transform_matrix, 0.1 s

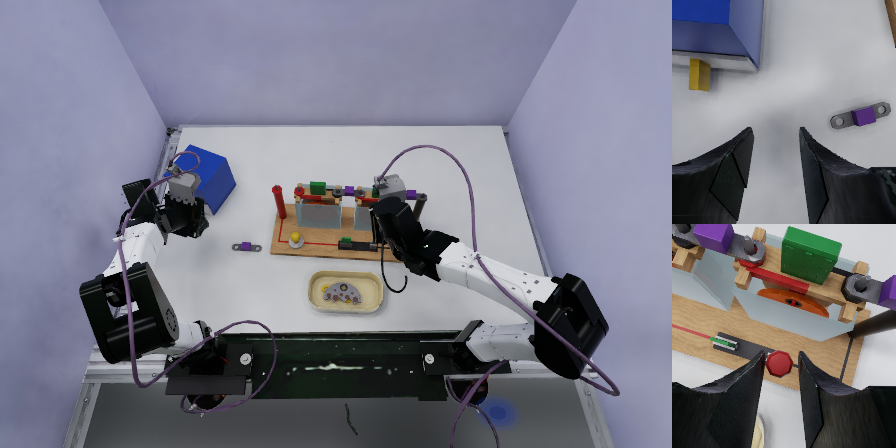R 301 -109 154, 84 17 -52, 22 -97 4, 27. L 335 366 102, 70 -25 -67, -33 -94 2, 39. Camera -167 9 942, 50 -1 -86, 0 -100 0
right matrix: 0.502 0.223 0.836 0.301 0.154 -0.974 0.167 -0.109 0.851 0.045 -0.523 0.154; gripper: 0.027
left matrix: 0.633 -0.328 0.701 0.335 -0.208 -0.944 -0.254 0.366 0.745 0.015 -0.666 0.102; gripper: 0.039

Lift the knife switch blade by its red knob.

right matrix: 0.483 0.263 0.835 0.303 0.092 -0.964 0.250 -0.105 0.871 -0.044 -0.489 0.154
left matrix: 0.672 -0.210 0.710 0.320 -0.137 -0.978 -0.160 0.343 0.727 0.010 -0.686 0.092; gripper: 0.040
